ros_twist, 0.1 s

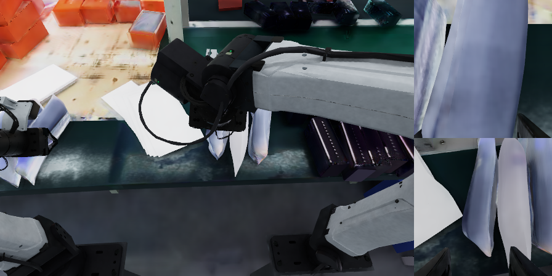R 252 -55 185, 57 -9 -81, -15 -99 1, 47. L 294 404 49, 57 0 -82, -1 -100 0, 56. Camera -74 -10 571, 57 -4 -82, -5 -100 1

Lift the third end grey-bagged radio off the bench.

right_twist: {linear: {x: 0.000, y: 0.000, z: 0.000}, angular: {x: 0.00, y: 0.00, z: 0.00}}
right_gripper: {position: 0.047}
left_twist: {linear: {x: 0.000, y: 0.000, z: 0.000}, angular: {x: -0.03, y: 0.00, z: 0.01}}
left_gripper: {position: 0.056}
